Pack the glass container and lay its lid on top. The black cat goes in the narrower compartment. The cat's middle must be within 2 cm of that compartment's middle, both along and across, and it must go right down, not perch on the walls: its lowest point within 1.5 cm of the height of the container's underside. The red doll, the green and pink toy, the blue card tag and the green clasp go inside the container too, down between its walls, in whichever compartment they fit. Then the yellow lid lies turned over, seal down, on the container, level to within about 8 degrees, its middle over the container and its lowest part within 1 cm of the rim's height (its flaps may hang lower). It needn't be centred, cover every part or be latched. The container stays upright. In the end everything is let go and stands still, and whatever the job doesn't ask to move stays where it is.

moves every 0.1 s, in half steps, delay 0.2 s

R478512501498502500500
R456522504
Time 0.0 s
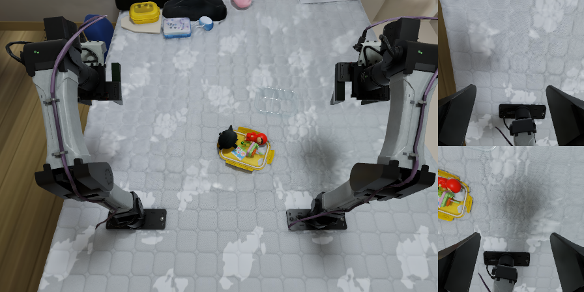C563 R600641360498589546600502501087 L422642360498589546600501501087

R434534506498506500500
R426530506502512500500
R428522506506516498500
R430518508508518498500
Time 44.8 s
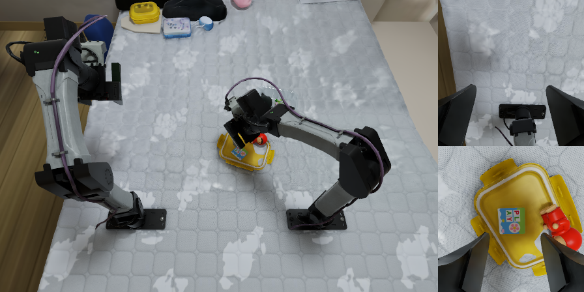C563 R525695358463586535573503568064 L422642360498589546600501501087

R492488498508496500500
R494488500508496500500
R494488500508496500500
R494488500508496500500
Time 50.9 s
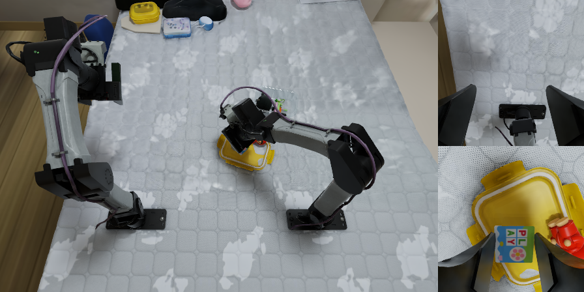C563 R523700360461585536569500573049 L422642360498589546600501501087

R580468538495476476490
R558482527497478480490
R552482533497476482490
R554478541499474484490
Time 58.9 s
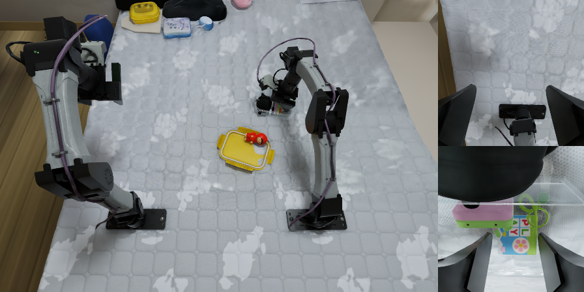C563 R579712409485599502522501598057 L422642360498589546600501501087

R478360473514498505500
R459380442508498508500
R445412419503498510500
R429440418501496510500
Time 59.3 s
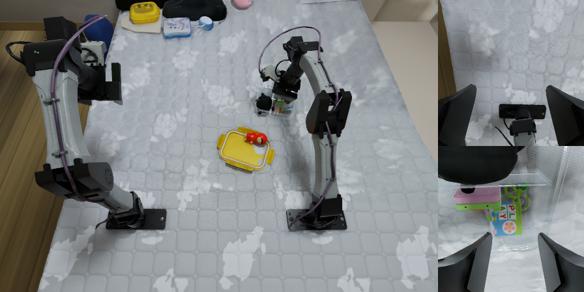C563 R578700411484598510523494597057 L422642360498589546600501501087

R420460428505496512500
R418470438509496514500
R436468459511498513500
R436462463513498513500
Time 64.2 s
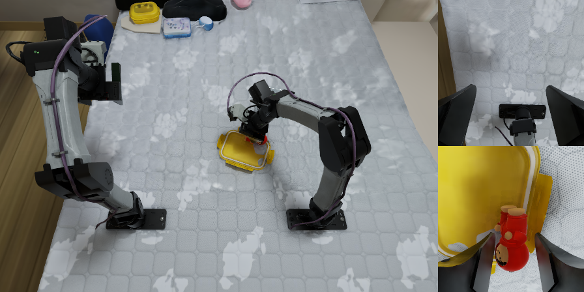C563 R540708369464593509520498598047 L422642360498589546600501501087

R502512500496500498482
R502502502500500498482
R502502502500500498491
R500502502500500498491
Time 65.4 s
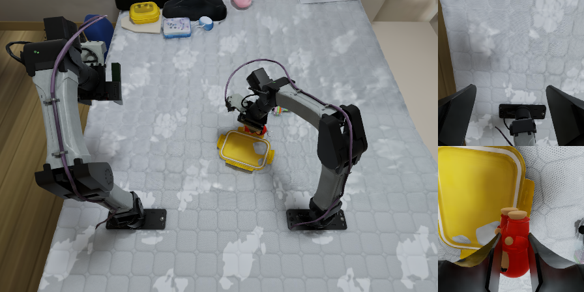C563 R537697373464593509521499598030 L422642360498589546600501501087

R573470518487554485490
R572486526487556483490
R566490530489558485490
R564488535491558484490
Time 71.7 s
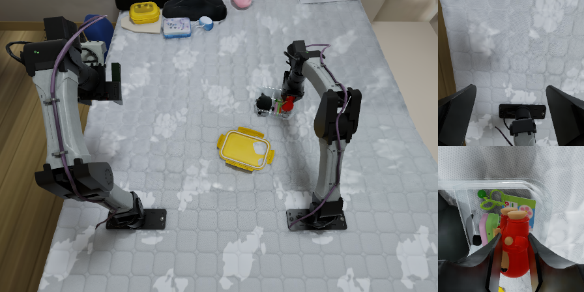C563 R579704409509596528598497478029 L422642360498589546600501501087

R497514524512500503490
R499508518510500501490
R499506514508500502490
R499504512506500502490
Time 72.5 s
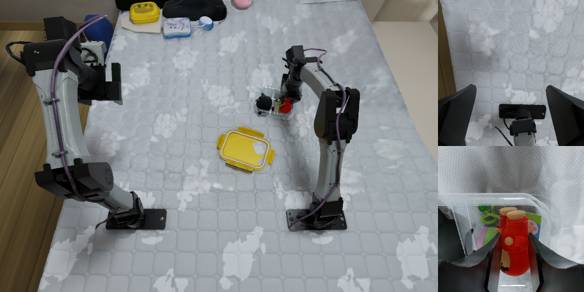C563 R579708412509594532598498478035 L422642360498589546600501501087

R500496506
R500496504
hold
R502476502
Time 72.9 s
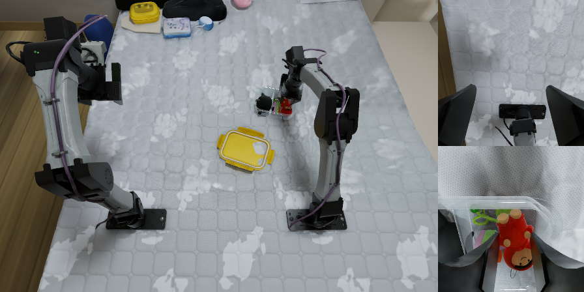C563 R579709412508594533598499478038 L422642360498589546600501501087

R502454500
R498412500
R494380492
R470400468498500496500
R447442439492502494500
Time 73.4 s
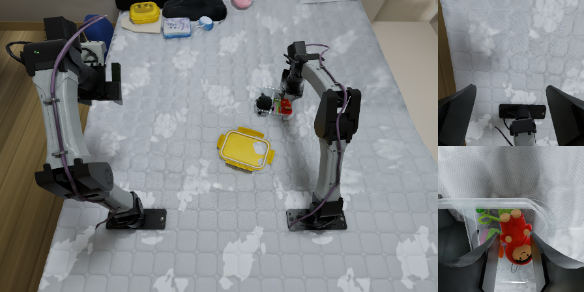C563 R579704414508593535597500478038 L422642360498589546600501501087

R432482422486502493500
R419512420485504489500
R424526424487506485500
R432524430491510484500
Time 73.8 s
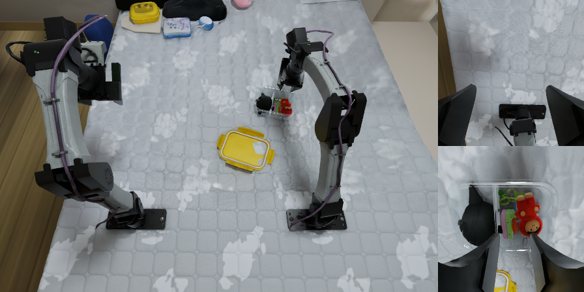C563 R571688412507591541598502479038 L422642360498589546600501501087

R435514440497512484500
R435508444501512484500
R435508446503512484500
R435510446503512484500
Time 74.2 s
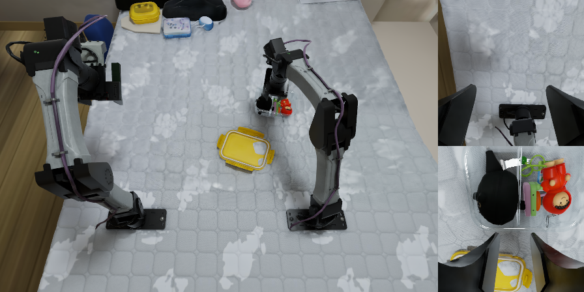C563 R558691402511592538598497479038 L422642360498589546600501501087

R437512445503512484500
R439512445501512484500
R441512441501512482500
R443512439501512480500
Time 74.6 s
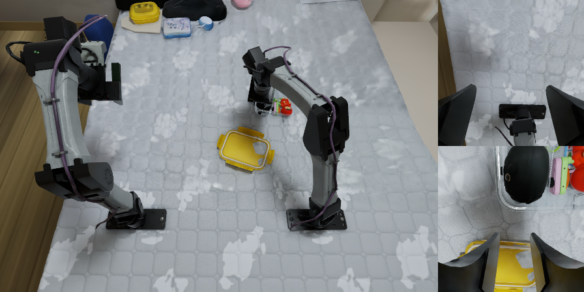C563 R544691395514590541597495477038 L422642360498589546600501501087

R445514439499512478500
R445516441499512478500
R445520445499512478500
R447536443497512474500
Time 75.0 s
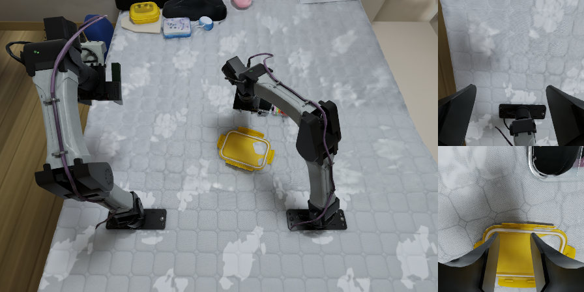C563 R531689387516588544597495475038 L422642360498589546600501501087

R449544439494512470500
R453544441494512470500
R463538446496510472500
R479536453496510472500
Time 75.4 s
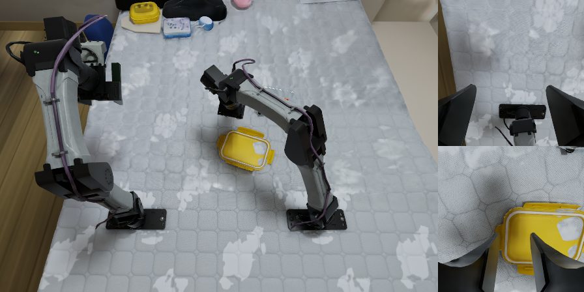C563 R518689380519587546596494473038 L422642360498589546600501501087

R492534460496510472500
R498534466496508472500
R502536468494506470500
R504536470494504470500
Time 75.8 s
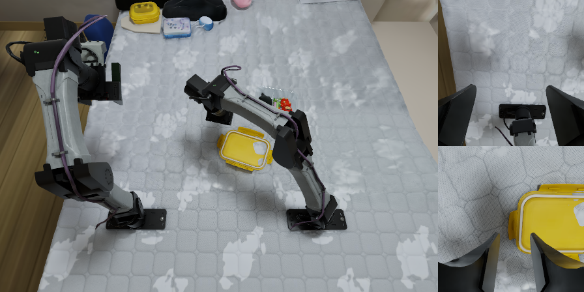C563 R509689375521586547595493470038 L422642360498589546600501501087

R506536472494504472500
R510536471494502472500
R513536473494502472500
R509536475496502472500
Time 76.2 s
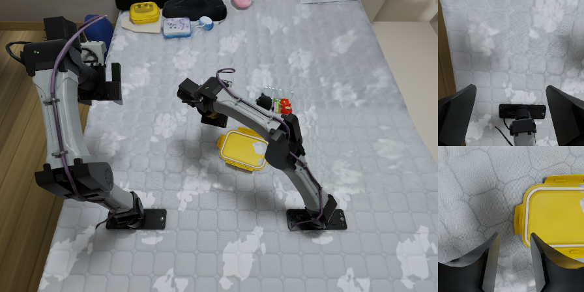C563 R505690373523586546594492468038 L422642360498589546600501501087

R511536475496500472500
R515538477494500472500
R521536481494500472500
R523534485495500474500
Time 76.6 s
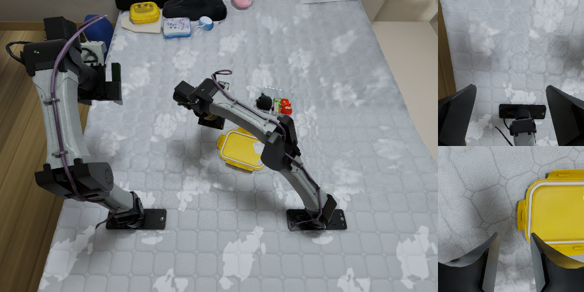C563 R503690371524585546594491467038 L422642360498589546600501501087

R523536485495500474500
R523536485495500474500
R523536485495500474500
R521532485495498476500
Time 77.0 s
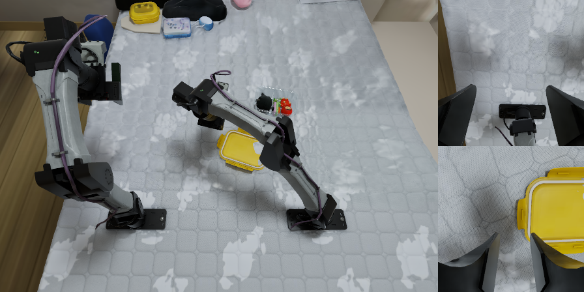C563 R503690371525585546594490467038 L422642360498589546600501501087

R517520487495498482500
R512506493497500490500
R508498498
R504498500
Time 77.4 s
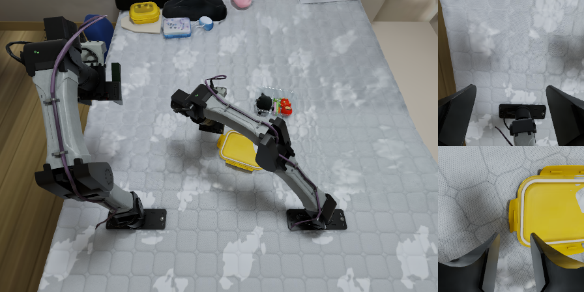C563 R505695369533583544593480468038 L422642360498589546600501501087

hold
hold
hold
hold
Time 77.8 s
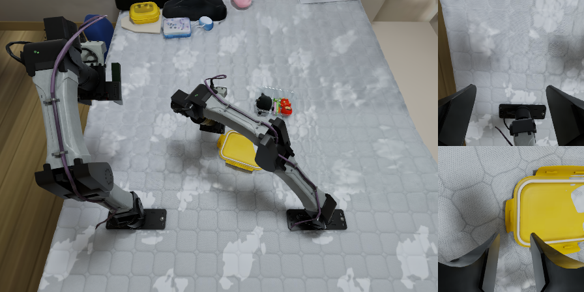C563 R506694369535583544592479467038 L422642360498589546600501501087

R498528504
R498552508496502498500
R498572508
R491572511
R490570509
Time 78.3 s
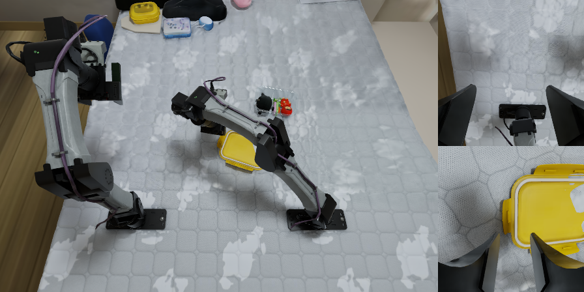C563 R507698368537583543592476468038 L422642360498589546600501501087

R485546513502500508500
R483536515505500510500
R485532513503500510500
R490536509502500506500
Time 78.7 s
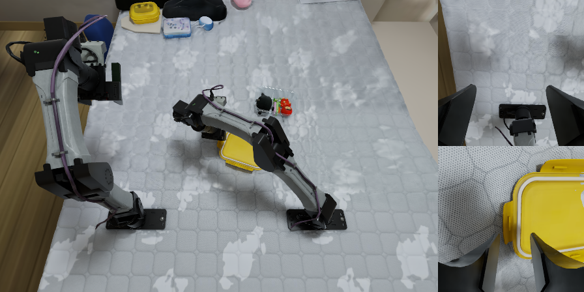C563 R508706368539582542591473468038 L422642360498589546600501501087

R490534509500500506500
R490528509502500506500
R492530508
R496534504
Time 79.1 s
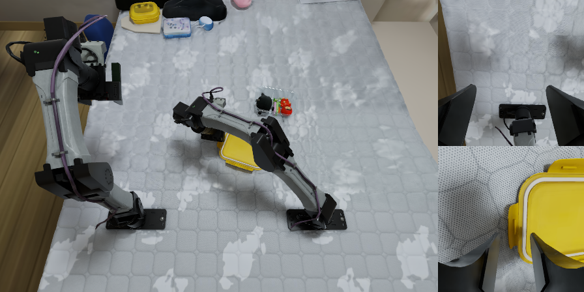C563 R507709368538582542591475468038 L422642360498589546600501501087

R496530504500500504500
R496522504
R496516504500500504500
R498514504
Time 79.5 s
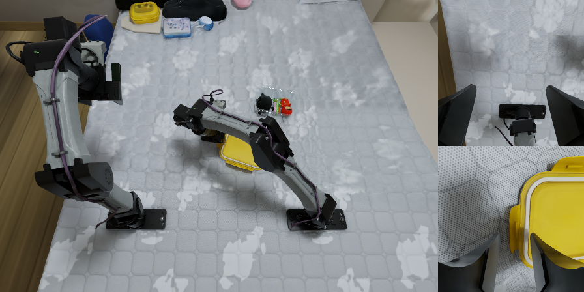C563 R507712368538582542591474468038 L422642360498589546600501501087

R496512504
R496512504
R498512504
R498512504
R498510504
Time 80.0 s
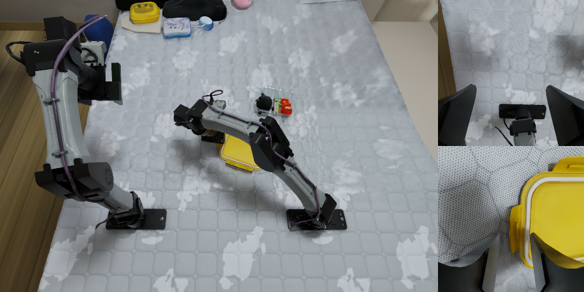C563 R507712368538582542591474468038 L422642360498589546600501501087

R496504504
R496500504
hold
hold
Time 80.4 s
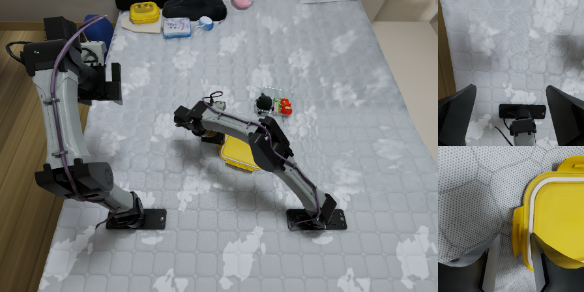C563 R507714368537582543591475468038 L422642360498589546600501501087

hold
hold
hold
hold
hold
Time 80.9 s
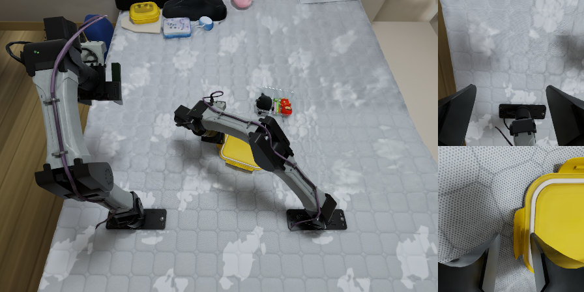C563 R507714369537583542591476468038 L422642360498589546600501501087

hold
hold
R500496500500500500463
R500496500500500500463
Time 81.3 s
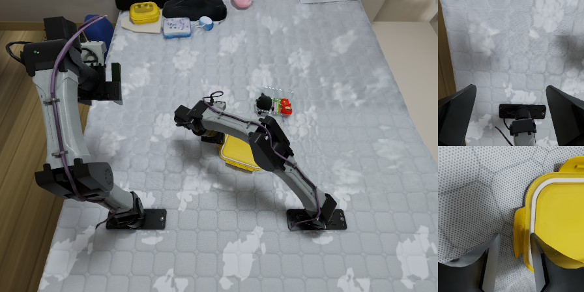C563 R507714369537583542592476468038 L422642360498589546600501501087

R500498500500502500482
R494508502
R494508502
R494506502
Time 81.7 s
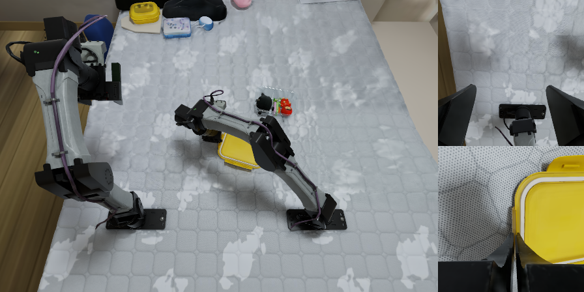C563 R508713368537583542592474469002 L422642360498589546600501501087

R494506502
R494506502
R496506500
R498506500
R500506500
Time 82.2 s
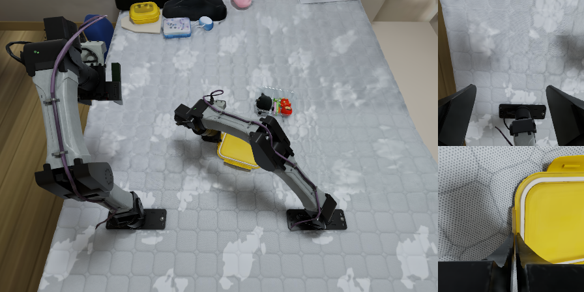C563 R507713369537583542592475468002 L422642360498589546600501501087

R500506500
R500506500
R500504500
R500504500
R500504500
R500504500
R500504500
R500504500
R504480500502498506499
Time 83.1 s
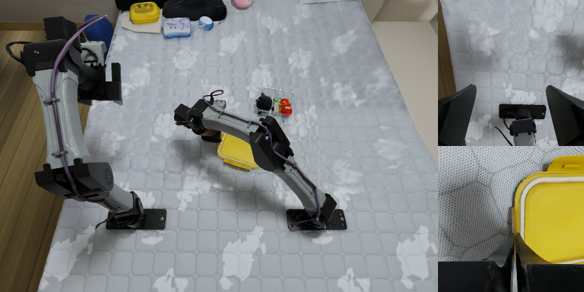C563 R507713369537583542591475468002 L422642360498589546600501501087

R508456500503498510499
R514416501507498520499
R518378501509498526499
R520340505512498533499
R511352509514496529499
R513348509514494529499
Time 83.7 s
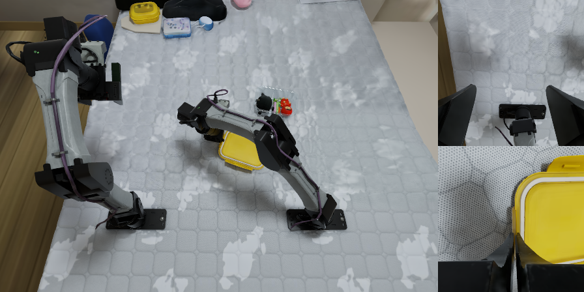C563 R509709368534585542592480466002 L422642360498589546600501501087

R517354509512490529499
R521344511512490533499
R525324521516488539499
R519352515516488531499
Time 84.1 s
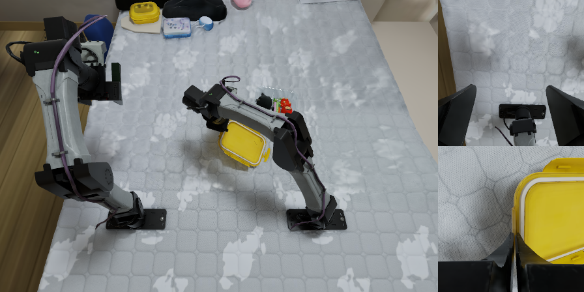C563 R509693371523586545593495463002 L422642360498589546600501501087

R515348517518486533499
R515348525520486539499
R520334537523486549499
R520350529524486543499
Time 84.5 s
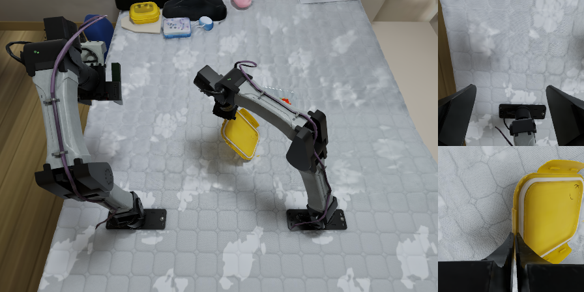C563 R513679374512587548592508463002 L422642360498589546600501501087

R516356535529484548499
R510368541531482552499
R515390555529480552499
R524404573531482552499
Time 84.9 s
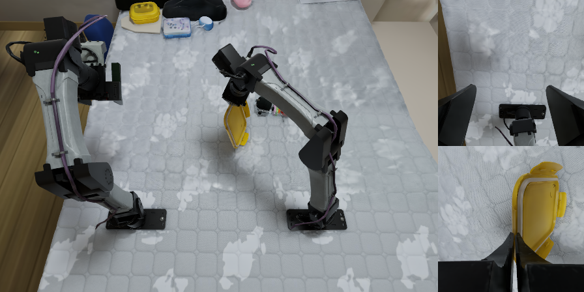C563 R517667381496585552589527463002 L422642360498589546600501501087

R514412565530480544499
R506416564532478540499
R502410566534476540499
R504416568534478536499
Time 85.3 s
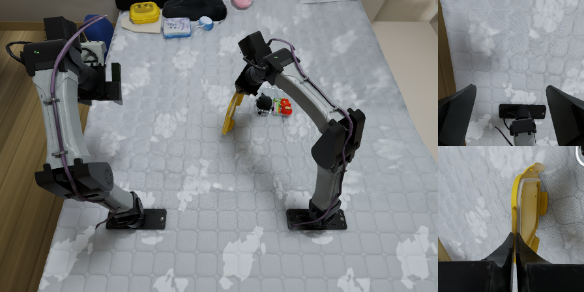C563 R524664393481582555582544462002 L422642360498589546600501501087

R512424575534478534499
R508434574532478532499
R502444570530478528499
R495446552527480523499
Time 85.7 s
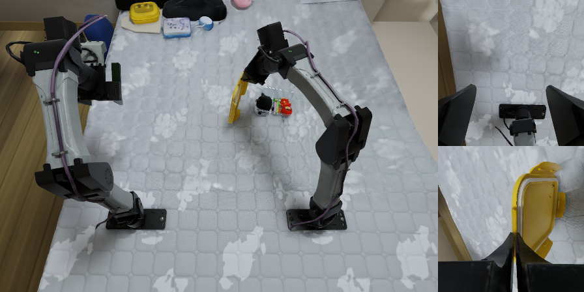C563 R528661404468574559574558467002 L422642360498589546600501501087

R490434545529480520499
R488420541533480520499
R492414540535482520499
R494416538535484516499
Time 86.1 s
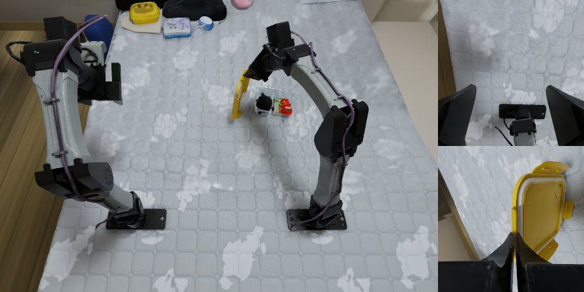C563 R530665411461572558570564467002 L422642360498589546600501501087

R494418534533484514499
R492418531533484512499
R493418526531486512499
R495420526531486512499
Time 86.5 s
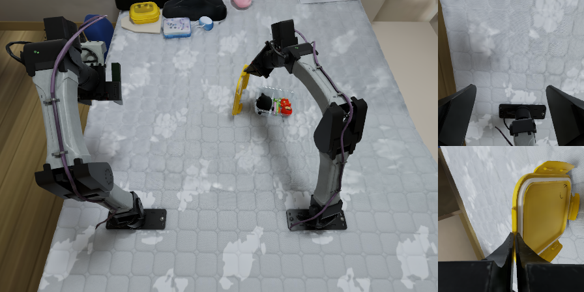C563 R531664416456568558566569470002 L422642360498589546600501501087

R497420526531486512499
R495422522531488510499
R493422516531488508499
R491420511530488506499
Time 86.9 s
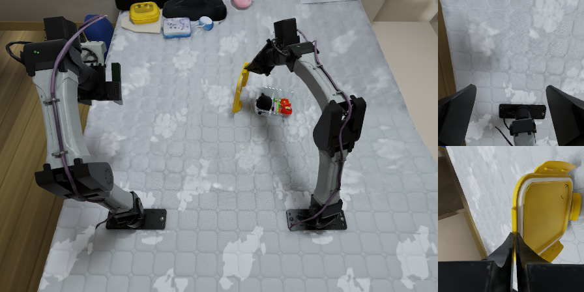C563 R532664418453566559564571471002 L422642360498589546600501501087

R489420511530488506499
R490420509530488506499
R491420511530488506499
R492426508528490504499
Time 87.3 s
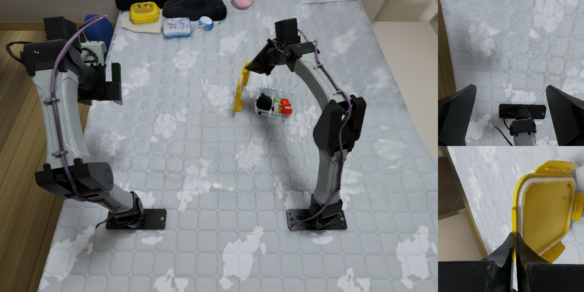C563 R532664419452565559564572472002 L422642360498589546600501501087

R496436504522494503499
R500450500516496503499
R502460496510498501499
R504466494508500502499
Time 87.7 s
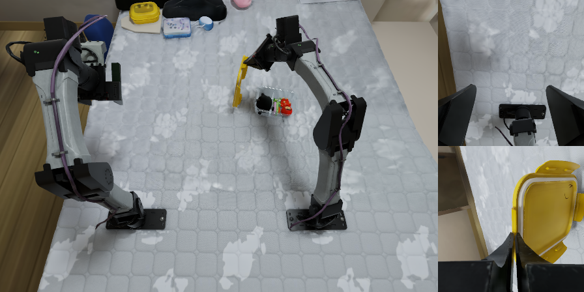C563 R531659421449560562563575480002 L422642360498589546600501501087

R504478496
R502490496
R502506498
R500516500
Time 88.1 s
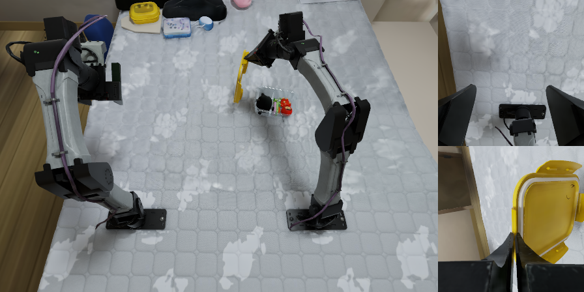C563 R531654420448556565563576485002 L422642360498589546600501501087

R500518500
R500516500
R500516500
R500516500
R500516500
R500516500
R500516500
R500516500
R500512500
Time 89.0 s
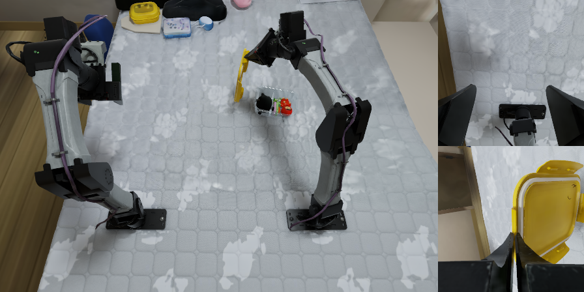C563 R531653420447555565563577486002 L422642360498589546600501501087

R500510502
R500508502
R500506502
R524512497498500502499
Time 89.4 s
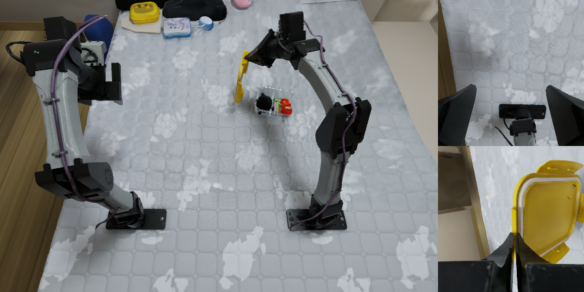C563 R531654420448556564563576485002 L422642360498589546600501501087

R545516489498500506499
R571516484501500512499
R583486479509500518499
R555448485519496517499
R547436485525492519499
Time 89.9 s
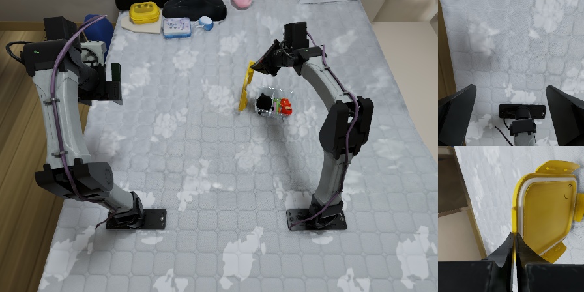C563 R540665419450561561562575476002 L422642360498589546600501501087

R547448481523490521499
R537462478517488519499
R551466481517490519499
R553464481521490521499
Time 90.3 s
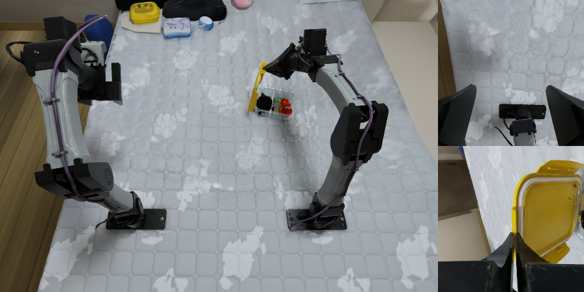C563 R551664417447555564555580477002 L422642360498589546600501501087

R539460478519490519499
R545464477521490519499
R547468479521488523499
R537470478519488519499
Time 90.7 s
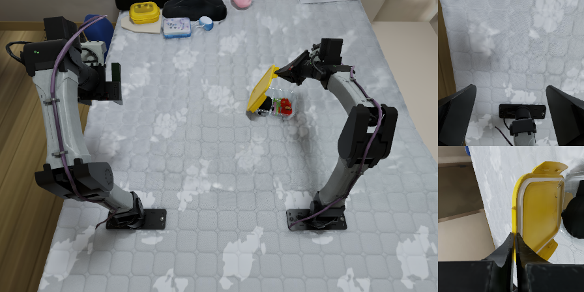C563 R561667415443549566548585478002 L422642360498589546600501501087

R543480480517490519499
R545486479519490521499
R533484480517490519499
R539494480517492521499
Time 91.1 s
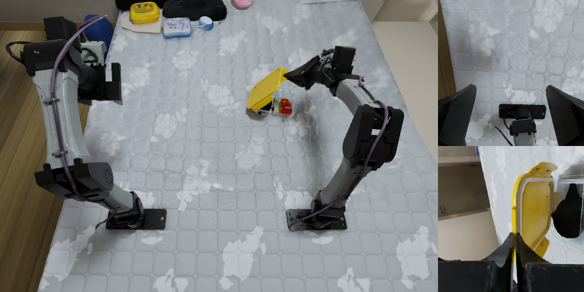C563 R570669413439542568541589482002 L422642360498589546600501501087

R539500482517490521499
R529502482515490519499
R533518486513492519499
R533536486511490521499
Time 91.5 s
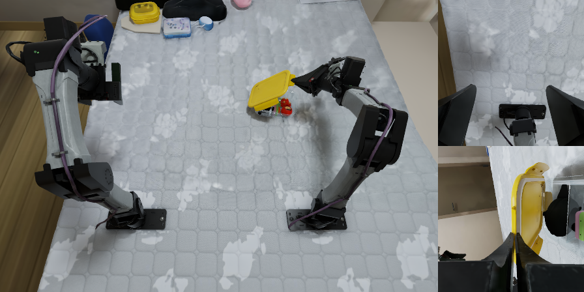C563 R578673410437534570534593486002 L422642360498589546600501501087

R525540489507490520499
R531552488505492522499
R529554488509492522499
R521542489507492518499
